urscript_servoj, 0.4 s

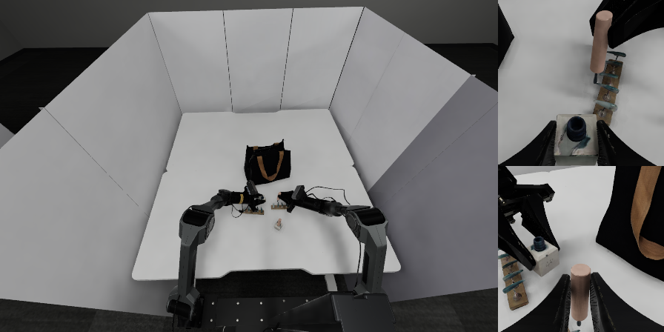R joints 9 125 -62 -63 -54 27, 447 -76 106, 49 82 -31, 86 -52 0, 13. L joints -15 131 -82 94 -45 -55, 449 20 72, 25 -81 -53, -96 -29 0, 27. Camera -56 78 963, 63 0 -78, -1 -100 -2
servoj([0.1595, 2.1798, -1.0761, -1.1023, -0.9507, 0.4787]) # right
rq_move(222) # right
servoj([-0.2593, 2.2791, -1.4252, 1.6413, -0.7815, -0.9569]) # left
rq_move(185) # left

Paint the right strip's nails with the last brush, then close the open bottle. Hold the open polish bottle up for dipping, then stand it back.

servoj([0.2186, 2.0191, -1.1294, -1.2062, -0.8221, 0.7089]) # right
rq_move(255) # right
rq_move(255) # left
